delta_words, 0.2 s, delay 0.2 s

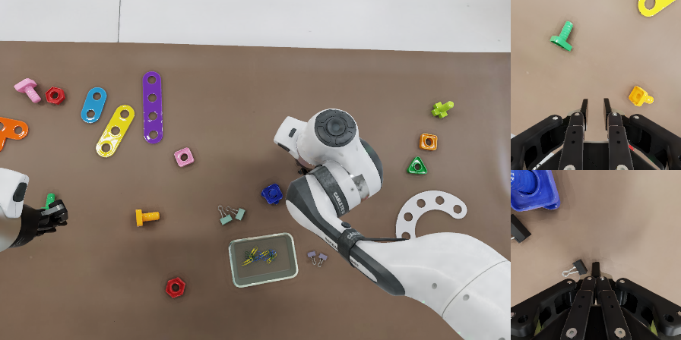R 148 871 154, 1 100 0, -26 0 96, 0. L -390 697 -7, 0 100 0, 85 0 52, 22. Camera 883, 3 99 15, 100 -3 0

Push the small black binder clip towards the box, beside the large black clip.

R right 15 up 7 near 49 tipaway 0 L right 0 close 1
